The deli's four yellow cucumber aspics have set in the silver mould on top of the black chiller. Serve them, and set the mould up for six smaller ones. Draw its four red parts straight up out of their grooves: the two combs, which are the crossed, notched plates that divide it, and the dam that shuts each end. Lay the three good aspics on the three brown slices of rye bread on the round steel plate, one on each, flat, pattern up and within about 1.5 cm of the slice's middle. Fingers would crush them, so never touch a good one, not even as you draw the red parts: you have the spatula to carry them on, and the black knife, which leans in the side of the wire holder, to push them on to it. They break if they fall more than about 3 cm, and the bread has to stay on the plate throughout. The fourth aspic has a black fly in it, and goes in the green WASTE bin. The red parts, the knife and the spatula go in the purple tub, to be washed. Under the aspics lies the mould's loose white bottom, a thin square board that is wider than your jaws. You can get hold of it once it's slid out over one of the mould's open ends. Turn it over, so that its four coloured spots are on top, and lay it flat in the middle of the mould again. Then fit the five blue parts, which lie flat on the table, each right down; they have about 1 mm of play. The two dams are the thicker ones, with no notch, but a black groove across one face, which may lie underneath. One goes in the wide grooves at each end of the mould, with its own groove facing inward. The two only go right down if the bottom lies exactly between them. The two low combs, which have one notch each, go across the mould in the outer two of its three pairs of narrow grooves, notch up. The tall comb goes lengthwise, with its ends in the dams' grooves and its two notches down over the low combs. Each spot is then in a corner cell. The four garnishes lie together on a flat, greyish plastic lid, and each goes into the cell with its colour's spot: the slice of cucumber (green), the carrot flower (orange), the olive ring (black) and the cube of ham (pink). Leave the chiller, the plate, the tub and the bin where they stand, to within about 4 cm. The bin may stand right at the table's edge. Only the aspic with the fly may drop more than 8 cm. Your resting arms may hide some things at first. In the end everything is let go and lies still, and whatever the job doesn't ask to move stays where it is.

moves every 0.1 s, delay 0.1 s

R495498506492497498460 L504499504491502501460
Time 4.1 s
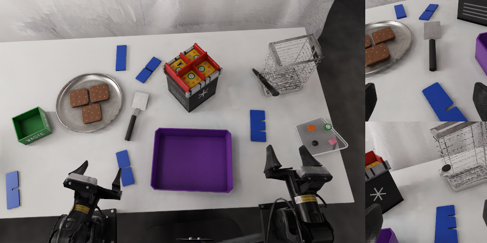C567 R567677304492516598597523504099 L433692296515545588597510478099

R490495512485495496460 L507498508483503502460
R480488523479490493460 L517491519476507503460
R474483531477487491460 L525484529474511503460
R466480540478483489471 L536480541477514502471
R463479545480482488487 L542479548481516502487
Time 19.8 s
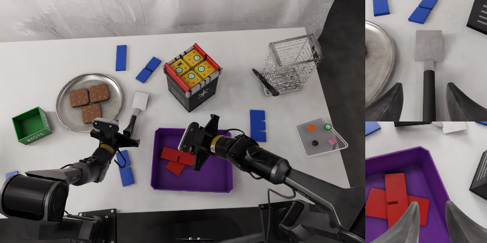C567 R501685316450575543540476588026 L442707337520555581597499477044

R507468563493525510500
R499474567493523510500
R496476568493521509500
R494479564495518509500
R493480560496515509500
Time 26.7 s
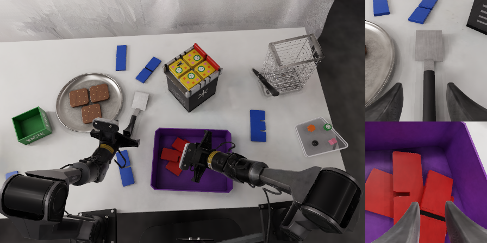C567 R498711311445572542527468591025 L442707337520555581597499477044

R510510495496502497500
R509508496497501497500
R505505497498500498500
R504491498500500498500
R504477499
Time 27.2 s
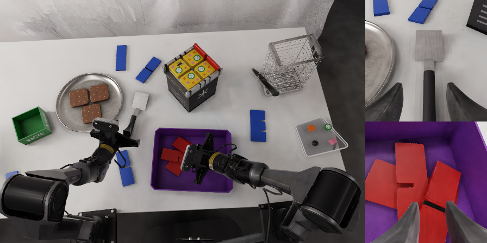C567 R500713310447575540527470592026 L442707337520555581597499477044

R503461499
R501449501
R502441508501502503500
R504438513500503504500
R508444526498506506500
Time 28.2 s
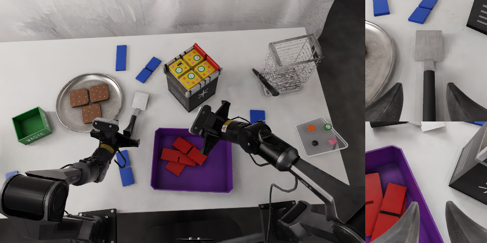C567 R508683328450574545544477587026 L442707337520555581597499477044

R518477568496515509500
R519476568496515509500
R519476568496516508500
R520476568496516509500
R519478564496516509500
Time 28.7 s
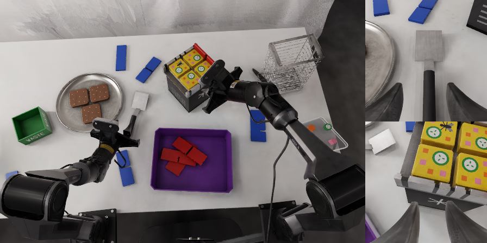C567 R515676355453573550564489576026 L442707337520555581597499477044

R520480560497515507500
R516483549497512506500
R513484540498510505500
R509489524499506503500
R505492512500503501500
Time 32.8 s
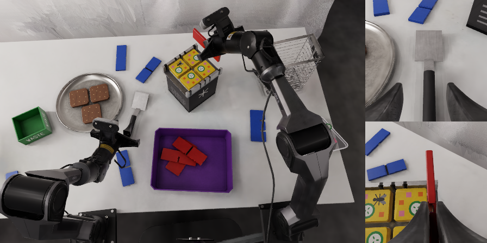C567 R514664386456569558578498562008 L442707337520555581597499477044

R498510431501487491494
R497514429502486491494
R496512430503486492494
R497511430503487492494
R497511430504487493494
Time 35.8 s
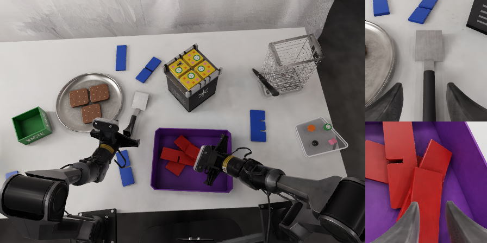C567 R510712309449573545534469589026 L442707337520555581597499477044

R504505497
R504490498500500498500
R505475499
R504460499502501500500
R501450500502501502500
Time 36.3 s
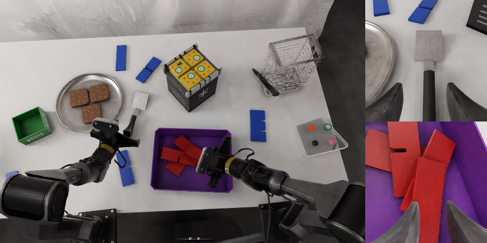C567 R513710307452576543532469590026 L442707337520555581597499477044

R502448502501504504516
R505449503498506506516
R510456507496512510509
R515463510494517513500
R520473515493524518500
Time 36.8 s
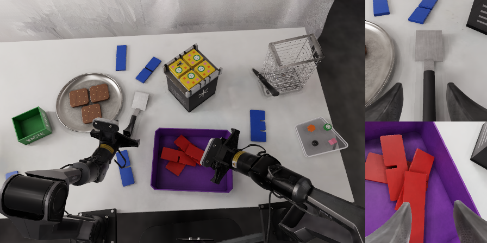C567 R516693308452575546542473587042 L442707337520555581597499477044

R524480518493529521500
R525486520493531522500
R526491520493532522500
R526492521495532523500
R527492522496532523500
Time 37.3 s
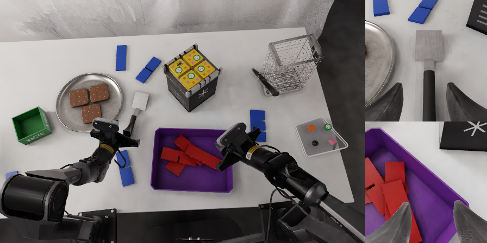C567 R525690314455570555576497565042 L442707337520555581597499477044

R528491522497532523500
R528491523497532523500
R529491523498532523500
R530491523499532523500
R530493523499532523500
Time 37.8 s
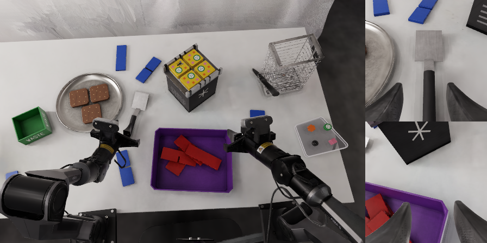C567 R536689322464564568593525526042 L442707337520555581597499477044

R531494523499531522500
R531496523499531522500
R532496523500531521500
R533497523500531521500
R534497523501531521500
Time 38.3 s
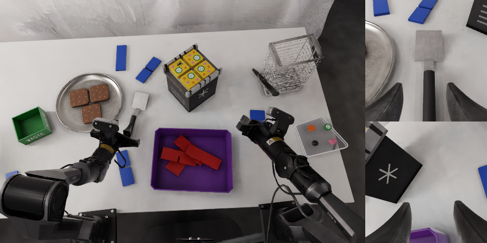C567 R547689331478559578584552485042 L442707337520555581597499477044

R534496523502531521500
R534495524503531520500
R535493525504531520500
R535491527505532520500
R536491527506532519500
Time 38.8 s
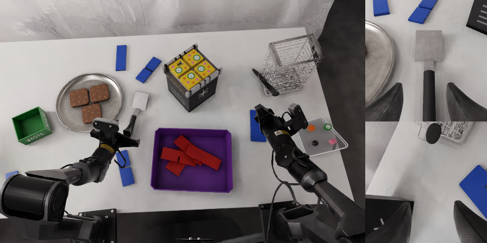C567 R560691339496557582554570453042 L442707337520555581597499477044

R536491526507532519500
R535492524508530518500
R532491522508528516500
R522491516506518510500
R513491510505510505500
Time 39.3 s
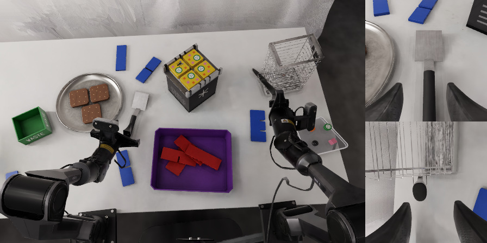C567 R572691348516555582515581443042 L443707337520555581597499477044

R506492506504504501500
R504492506503502500500
R503492505503501499500
R502492505503501498500
R502493504
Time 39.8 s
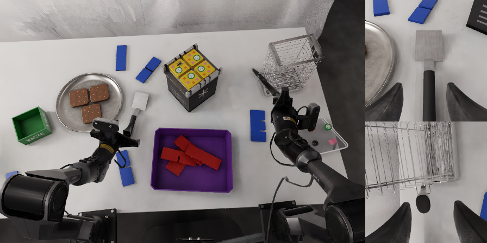C567 R575690349519554582508582443042 L443707337520555581597499477044

R501495503
R499497502
R499499501
hold
hold
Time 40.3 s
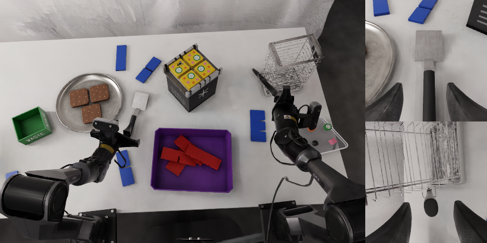C567 R575688350521552583508583445042 L443707337520555581597499477044

hold
R497509514500499500500 L503510506
R495518527500498499500 L507521512500501500500
R494523536500497500500 L510525517
R493522539501497500500 L510524518502502499500
R495518533 L508522514
R497514526 L506521509
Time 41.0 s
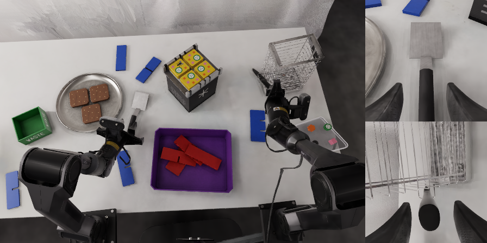C567 R572697361518553583512582444042 L445716342521555581597499475044

R499507515 L504519505
R501502507 L502517502
R501499502501500501460 L501510501
R501499501501500501460 L501504501
R502499500501501501473
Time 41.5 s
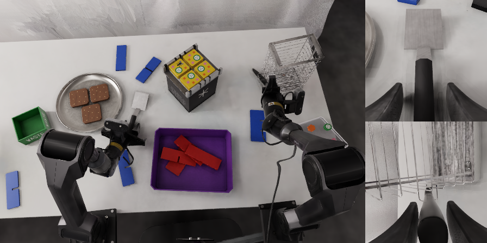C567 R571700366518553583513583445022 L446724343522555581597498474044

R502500499500501501486
R502500499500501500486
R502500499500501500486
R502500499 L500499500500500500460
R502500499 L500500500500500500460
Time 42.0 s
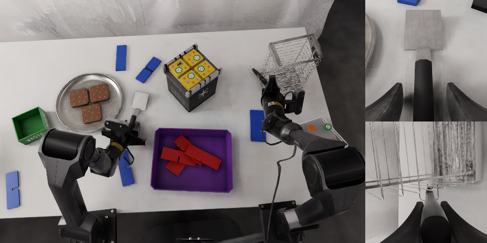C567 R571699366517552583513583445016 L446724343522554581597499474037

L500500500500500500470
L500500500500500500483
L500499500500500500483
L500500500500500500483
hold
hold
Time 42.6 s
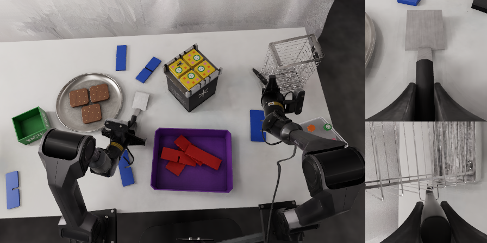C567 R571699366518552583513583445016 L446724343522554581597499474018

R502496494
R503492488
R503489483 L500486500
R502487482 L499473500
R502483476 L499463500499500503490
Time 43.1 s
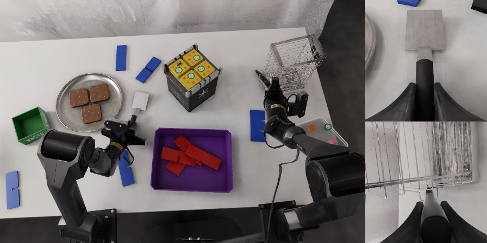C567 R573698363519552583512583445016 L446722343522554581597499474018

R502479470 L499460499499501505490
R502476466 L498461498497503509490
R502475465 L498461499496504511490
R502475464 L499462498493505514490
R501475464 L499462498492507515490
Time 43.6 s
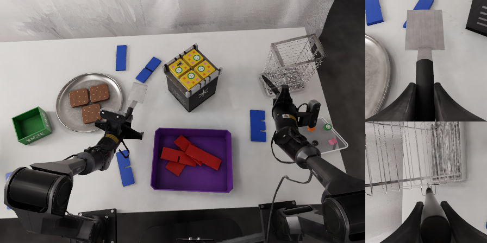C567 R576689350520552583512583445016 L446705344519558579596507471018

R500474462502498501490 L499462497489510517490
R499476460504498502490 L493469498489506516490
R497485472503498502490 L494475497490508513490
R495494486501497501490 L498484496493507507490
R489492487507494500490 L502481495490512503490
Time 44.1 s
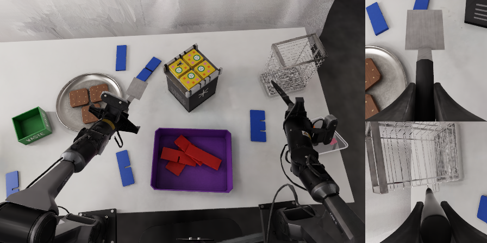C567 R579679336521548585510586449016 L445693344514571569589522460018

R484487480514492499490 L503473496487516501490
R476482490517486491490 L502467497486520498490
R471479505517481483490 L502466495486524496490
R466477520514478476490 L504471495488525493490
R463479526512476473490 L507477496489525491490
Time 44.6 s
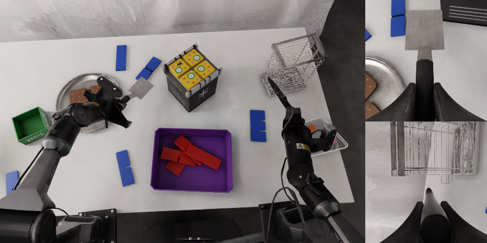C567 R574674333513531594524591466016 L446682344530580552577512437018

R462482529509476471490 L515486501492520492490
R462481531509475472490 L522492507495515493490
R463480532509476471490 L525498511497508495490
R464478531510476472490 L526502512498504497490
R464479530510476472490 L519502507498502498490
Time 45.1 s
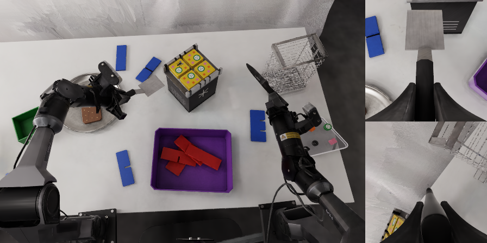C567 R562670342495520598560579487016 L450677347546580539563502422018

R464480530510476472490 L510501504
R464480529510476472490 L503500501
R464481529510476471490
R464482528510476471490
R465483528509477472490
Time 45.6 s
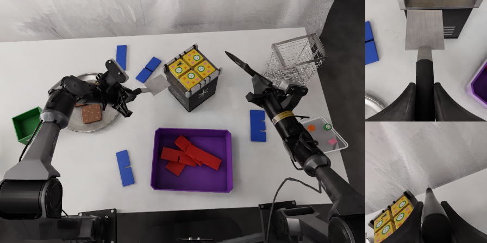C567 R548663355468514594586546523016 L455678349548580536561500420018

R465483527509477472490
R466484527509477472490
R470487525508480474490
R474489522507482476490
R483494514504489484490
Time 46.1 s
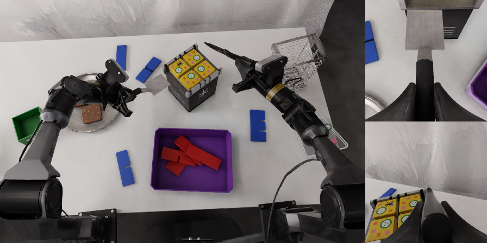C567 R536656366446518582584508554016 L455678349548580537561500421018

R491497507501494492490
R496500503500498497490
R498500502
R498498502
R498498502
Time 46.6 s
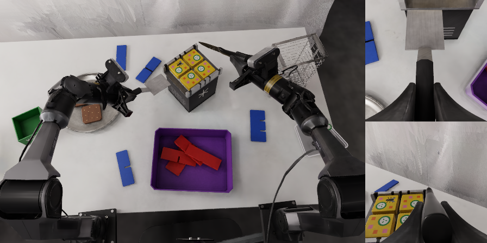C567 R533656368441521578580498560016 L455678349548580537561500421018

R499498502
hold
hold
hold
hold
